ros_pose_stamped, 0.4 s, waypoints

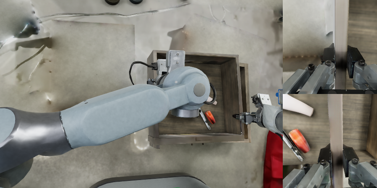R 283 -323 230, 7 -4 -100, -1 -100 4, 14. L 407 2 215, 19 -4 -98, -1 -100 4, 14. Camera 296 195 871, 11 -22 -97, -2 -98 21
right_pose: {position: {x: 0.2828, y: -0.3230, z: 0.2297}, orientation: {x: 0.999, y: -0.004, z: 0.033, w: 0.020}}
right_gripper: {position: 0.0141}
left_pose: {position: {x: 0.4070, y: 0.0015, z: 0.2154}, orientation: {x: 0.995, y: -0.001, z: 0.096, w: 0.022}}
left_gripper: {position: 0.0138}

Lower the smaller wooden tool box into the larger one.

right_pose: {position: {x: 0.2779, y: -0.3936, z: 0.2309}, orientation: {x: 0.999, y: -0.029, z: 0.030, w: 0.032}}
right_gripper: {position: 0.0000}
left_pose: {position: {x: 0.4194, y: -0.0758, z: 0.2092}, orientation: {x: 0.994, y: -0.024, z: 0.098, w: 0.038}}
left_gripper: {position: 0.0000}
